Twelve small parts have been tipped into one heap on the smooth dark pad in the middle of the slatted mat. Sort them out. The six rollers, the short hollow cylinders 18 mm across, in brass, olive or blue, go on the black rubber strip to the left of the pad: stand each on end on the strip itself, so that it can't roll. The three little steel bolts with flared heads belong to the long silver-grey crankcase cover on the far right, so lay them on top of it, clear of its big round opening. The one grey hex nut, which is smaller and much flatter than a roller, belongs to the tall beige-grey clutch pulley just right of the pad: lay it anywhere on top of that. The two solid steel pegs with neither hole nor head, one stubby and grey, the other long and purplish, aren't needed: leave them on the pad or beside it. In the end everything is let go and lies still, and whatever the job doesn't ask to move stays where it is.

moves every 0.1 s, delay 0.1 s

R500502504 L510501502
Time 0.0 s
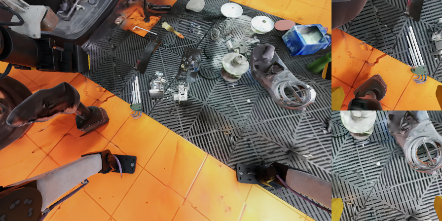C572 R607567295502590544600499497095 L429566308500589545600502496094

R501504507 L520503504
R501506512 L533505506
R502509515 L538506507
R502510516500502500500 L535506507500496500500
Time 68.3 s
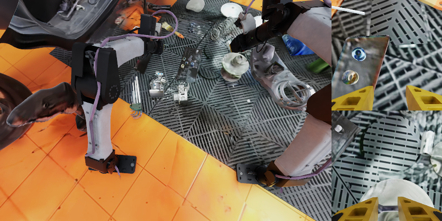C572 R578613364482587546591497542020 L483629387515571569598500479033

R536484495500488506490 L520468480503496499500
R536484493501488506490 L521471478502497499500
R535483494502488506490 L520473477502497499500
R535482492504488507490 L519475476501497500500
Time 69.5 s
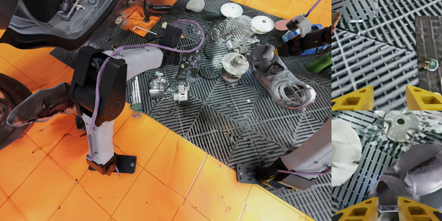C572 R621611355465583543581503559020 L504626367514573567598501479033

R530493484511491509490 L513480473502497500500
R528494484512492508490 L512481473502496500500
R515493489510493508490 L506481481502496500500
R509501494508494507490 L504485489502496499500
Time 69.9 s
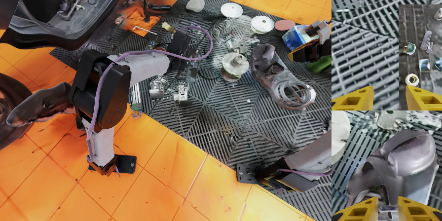C572 R635612350460579547578502563020 L510627359514574566598501478033

R507505500508495507490 L503489496503496499500
R505508503507495507490 L502493498503496500500
R506508503507496506490 L503496499503497500500
R508503503507497506490 L503499500502497500500
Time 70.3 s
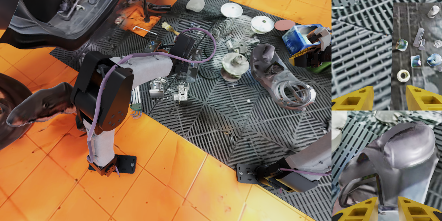C572 R638617348457576548575502566020 L512626358513573567598501480033

R506494503507498505490 L503500499
R503492505507499505490 L503503499
R500490507507499504490 L503502500
R500491508506499504490 L503501502
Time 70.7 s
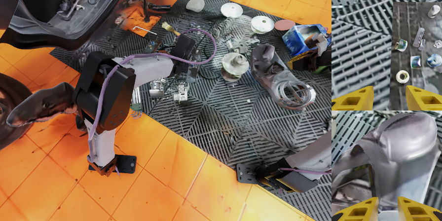C572 R641621348455576548575502566020 L512628358513573567598501480033

R500494507505499504490 L503499502
R500496507505499505490 L504498503503498500500
R501493508505499504490 L505496504503498500500
R501488508506500504490 L504494503503498500500
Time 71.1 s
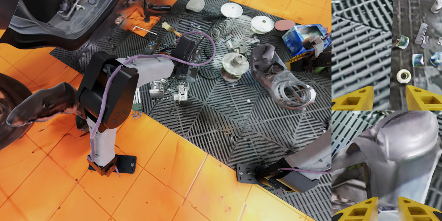C572 R641625349455575548574502567020 L512630358513574567598501480033

R500484507506500504490 L504493502503498500500
R500482506506500504490 L504491502503498500500
R499482506506500504490 L504490502503498500500
R499482505506500504490 L503491502
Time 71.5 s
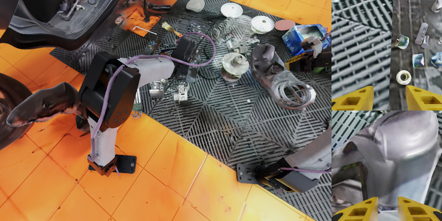C572 R642626349455575548574502567020 L513631358512573567598501480033

R499482505506500504490 L503491502
R499482505506500504490 L503491502
R498483504505500504490 L503491502
R498483504505500505490 L503491502
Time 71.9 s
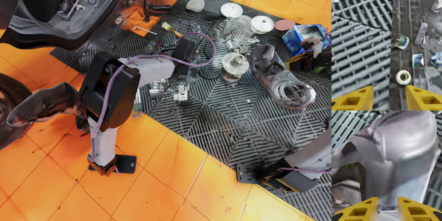C572 R642625350455575548574501567020 L513631358512573567598502480033

R498483504505500505490 L502492502
R498483504505500505490 L501495501
R498483504505500504490 L499497500
R498483504505500504490 L499498500
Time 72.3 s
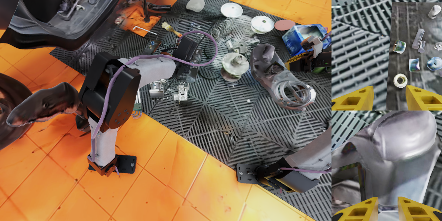C572 R642625350455575549574501567020 L514629359512572569598502481033

R498483504505500505490
R498483504505500505490
R498483504505500505490
R498483504505500504490
R498483504505500504490
R499484503504500504490
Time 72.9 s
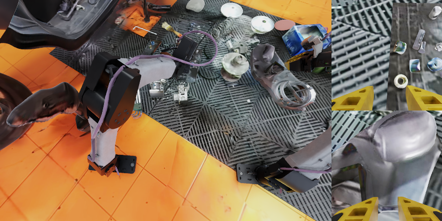C572 R642625350455575549574501567020 L514629359511572569598502482033

R499484503504500503490
R500485503504500503490
R500486503504500503490
R499486503504500503490
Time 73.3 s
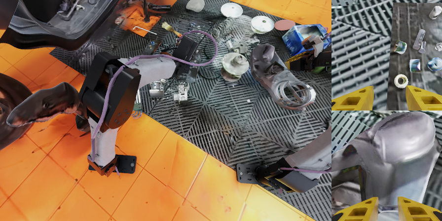C572 R642625350454574549574501567020 L514629359511572569598502482033

R499486503504500503490
R500486503504500503490
R502497505504500503490 L505507503
R503507506504500503490 L509515505
R503508506503500503490 L508516505
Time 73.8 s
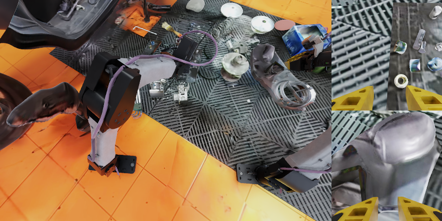C572 R642625350454574550574501567020 L514629359511572569598502482033

R504512506503500503490 L507520503
R503511505503500503490 L505517502
R503509505503500503490 L505512504
R503507505503500503490 L506509504
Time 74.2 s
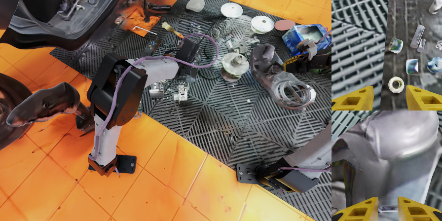C572 R643631352454574550574501567020 L516634360511573568598502482033

R502507503503500503490 L505509504
R501505502503500503490 L504511504
R501502501503500503490 L503512504
R500502501503500503490 L503512504
